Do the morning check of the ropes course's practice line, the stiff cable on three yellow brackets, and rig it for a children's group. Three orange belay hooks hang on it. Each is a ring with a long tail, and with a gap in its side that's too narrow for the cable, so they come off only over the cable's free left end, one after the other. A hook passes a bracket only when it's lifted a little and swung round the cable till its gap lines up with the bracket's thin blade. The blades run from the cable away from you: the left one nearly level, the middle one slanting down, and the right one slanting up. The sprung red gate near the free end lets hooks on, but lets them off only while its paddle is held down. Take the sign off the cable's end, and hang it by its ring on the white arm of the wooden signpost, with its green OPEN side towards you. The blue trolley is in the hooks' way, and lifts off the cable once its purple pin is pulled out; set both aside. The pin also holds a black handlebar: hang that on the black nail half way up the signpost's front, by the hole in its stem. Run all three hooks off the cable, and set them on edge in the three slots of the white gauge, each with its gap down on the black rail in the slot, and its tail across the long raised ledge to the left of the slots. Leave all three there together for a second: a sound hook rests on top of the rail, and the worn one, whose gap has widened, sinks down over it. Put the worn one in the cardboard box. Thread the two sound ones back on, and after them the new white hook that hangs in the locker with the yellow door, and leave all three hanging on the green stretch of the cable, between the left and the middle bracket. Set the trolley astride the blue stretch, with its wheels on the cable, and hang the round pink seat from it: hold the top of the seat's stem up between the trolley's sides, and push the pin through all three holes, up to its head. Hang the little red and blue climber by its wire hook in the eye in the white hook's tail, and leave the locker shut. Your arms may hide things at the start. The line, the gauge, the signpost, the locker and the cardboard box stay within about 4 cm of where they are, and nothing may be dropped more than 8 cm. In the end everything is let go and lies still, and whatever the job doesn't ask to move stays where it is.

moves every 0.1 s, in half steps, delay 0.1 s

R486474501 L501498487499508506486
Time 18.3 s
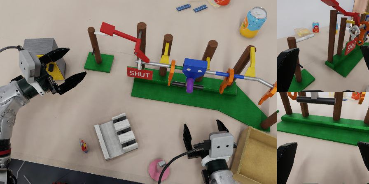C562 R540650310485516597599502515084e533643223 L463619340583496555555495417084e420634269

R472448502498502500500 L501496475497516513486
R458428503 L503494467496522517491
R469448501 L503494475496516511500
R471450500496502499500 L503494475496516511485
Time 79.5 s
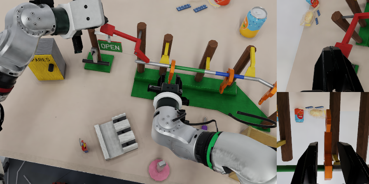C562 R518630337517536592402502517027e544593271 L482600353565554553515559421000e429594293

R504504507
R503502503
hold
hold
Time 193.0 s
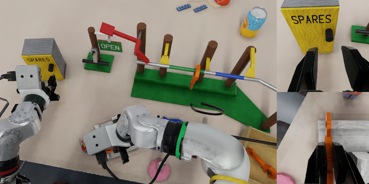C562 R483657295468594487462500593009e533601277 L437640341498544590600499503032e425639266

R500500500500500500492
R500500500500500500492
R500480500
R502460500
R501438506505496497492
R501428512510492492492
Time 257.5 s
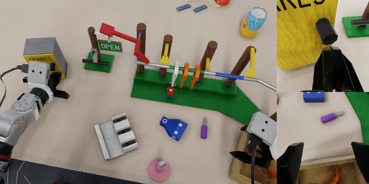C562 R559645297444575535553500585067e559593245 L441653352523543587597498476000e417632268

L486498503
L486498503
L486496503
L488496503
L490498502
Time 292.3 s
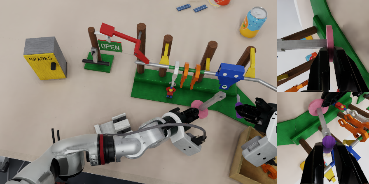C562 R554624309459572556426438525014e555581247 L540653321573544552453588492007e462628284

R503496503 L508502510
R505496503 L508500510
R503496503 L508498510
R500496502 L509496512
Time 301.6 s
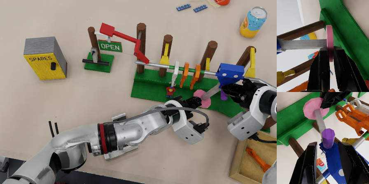C562 R552624321459571557427437526029e550584260 L541647325574544551453588492007e463624287

R524468433
R513484448494496501500
R508496445494496499511 L507504496497498488494
R513496436494496499511 L515508495495498477494
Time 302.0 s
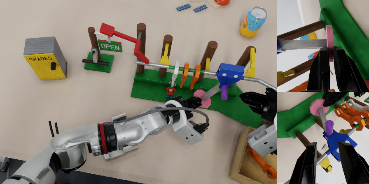C562 R558618310460571558427437527036e554580251 L542647324575542551456589491007e463625285

R514494433496496501506 L516508497494496475494
R503504458494494501500 L518510500493494469494
R496508482496496501500 L522512497492494465494
R491506496 L526512496493494459494
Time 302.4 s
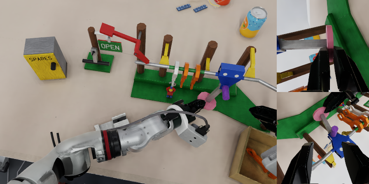C562 R560618303460572556427438527039e555579245 L546648324581528552475596486007e466627282

R491504498 L526510496493494459494
R490500502 L516508499494496473518
R492500502 L504508501497498488518
R492500502 L481500490500500498514
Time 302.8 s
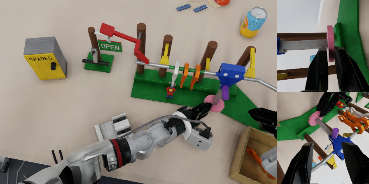C562 R559618303459572556427437527039e555579245 L548649323582517554490598483023e467630279

R496500501 L466496477
R496502501 L457474460
L453454455
L467456460
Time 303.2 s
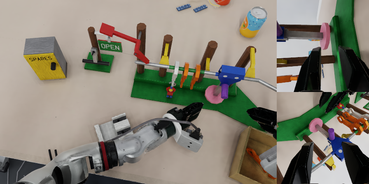C562 R559618303458572556427437526039e555579245 L540647320582519554490598482024e460633279

L465456463502502500510
L463456463502502500510
L456454467502500500506
L472468475
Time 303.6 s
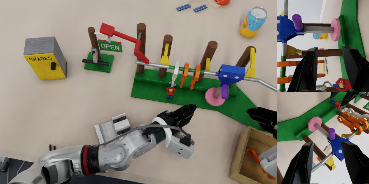C562 R559618303458572556427437527039e555579245 L534638314583518554490598482033e451636280

L479474478502500500507
L476482483500500500507
L474482483
L479484486e481496506
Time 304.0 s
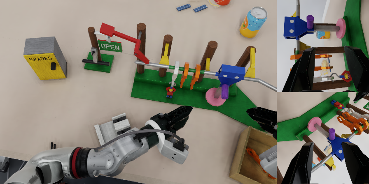C562 R559618303458572556427437527039e555579245 L530635312583517553491598482040e448636280

L483488489e487494507
L485492489
L487494488
L488492490
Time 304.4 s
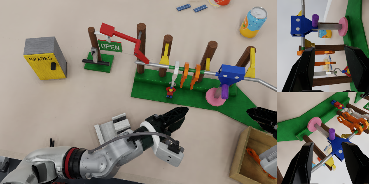C562 R559618303458572556427437527039e555579245 L528632310583517553491598483040e446635281

L486492493
L489494494
L493498497
L496504499
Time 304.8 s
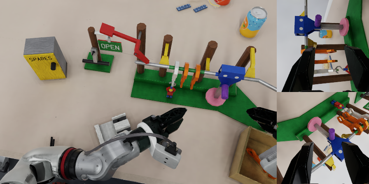C562 R559618303458572556427437527039e555579245 L527630309583517553491598482040e445635281

L496506501
L496504501
L496504501
L496504501
hold
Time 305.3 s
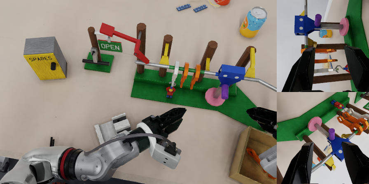C562 R559618303458572556427437527039e555579245 L526631309583517553491598483040e444635281

hold
hold
hold
hold
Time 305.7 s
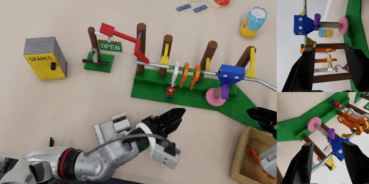C562 R559618303458572556427437527039e555579245 L526631309583517553491598483040e444635281

hold
hold
hold
hold
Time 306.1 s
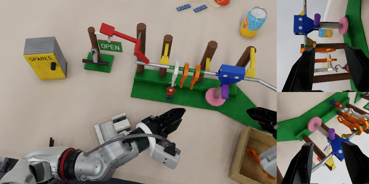C562 R559618303458572556427437527039e555579245 L526631309583517553491598483040e444635281

hold
hold
hold
hold
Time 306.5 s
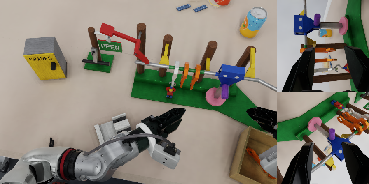C562 R559618303458572556427437527039e555579245 L526631309583517553491598483040e444635281

hold
hold
hold
hold
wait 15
done
